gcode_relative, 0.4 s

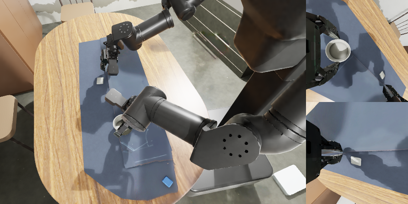R 533 -382 28, 32 -32 -89, 95 10 31, 9. L 460 2 27, 35 -28 -89, -63 -78 0, 87. Camera 390 397 749, -10 -57 -82, -99 17 1

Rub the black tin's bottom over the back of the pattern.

T1 G91 G1 X0.0 Y0.0 Z0.0 A0.0 B0.0 C0.0 S0.0
T2 G91 G1 X-5.9 Y45.7 Z-1.9 A0.0 B0.0 C0.0 S46.5
